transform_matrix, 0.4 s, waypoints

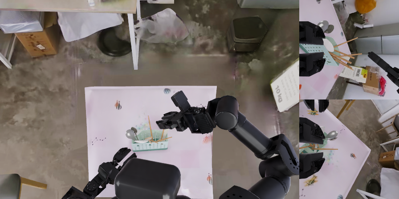R 419 -49 302, 31 59 -74, 72 -66 -23, 20. L 291 95 209, 72 -60 -34, -64 -77 0, 18. Camera 0 -6 1359, 44 1 -90, 0 -100 -1
right matrix: 0.625 0.715 0.313 0.419 0.461 -0.661 0.591 -0.049 0.630 -0.225 -0.743 0.302; gripper: 0.020
left matrix: 0.259 -0.642 0.722 0.291 -0.223 -0.767 -0.602 0.095 0.940 -0.005 -0.342 0.209; gripper: 0.018

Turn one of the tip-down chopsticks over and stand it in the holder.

right matrix: 0.637 0.718 0.282 0.429 0.383 -0.612 0.692 -0.099 0.669 -0.333 -0.664 0.258; gripper: 0.021
left matrix: 0.260 -0.643 0.721 0.291 -0.223 -0.766 -0.603 0.095 0.940 -0.004 -0.342 0.209; gripper: 0.019
